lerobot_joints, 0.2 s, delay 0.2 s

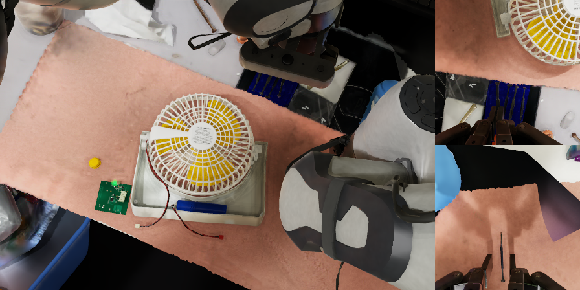R joints 44 21 -16 -139 18 158 66, 440 -89 25, 0 0 -100, -79 -61 0, 26. L joints 10 41 -36 -104 34 135 133, 594 51 65, 1 0 -100, -5 100 0, 4. Camera 153 48 867, 34 8 -94, 32 -95 4
{"right_j1.pos": 44.4, "right_j2.pos": 21.2, "right_j3.pos": -15.7, "right_j4.pos": -138.9, "right_j5.pos": 17.9, "right_j6.pos": 158.3, "right_j7.pos": 65.6, "right_grip.pos": 29, "left_j1.pos": 10.4, "left_j2.pos": 41.4, "left_j3.pos": -36.3, "left_j4.pos": -104.4, "left_j5.pos": 34.3, "left_j6.pos": 135.4, "left_j7.pos": 133.0, "left_grip.pos": 5}

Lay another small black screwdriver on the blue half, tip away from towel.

{"right_j1.pos": 44.4, "right_j2.pos": 21.2, "right_j3.pos": -15.7, "right_j4.pos": -138.9, "right_j5.pos": 17.9, "right_j6.pos": 158.2, "right_j7.pos": 65.6, "right_grip.pos": 29, "left_j1.pos": 9.6, "left_j2.pos": 47.4, "left_j3.pos": -35.8, "left_j4.pos": -99.1, "left_j5.pos": 37.2, "left_j6.pos": 134.7, "left_j7.pos": 142.4, "left_grip.pos": 0}
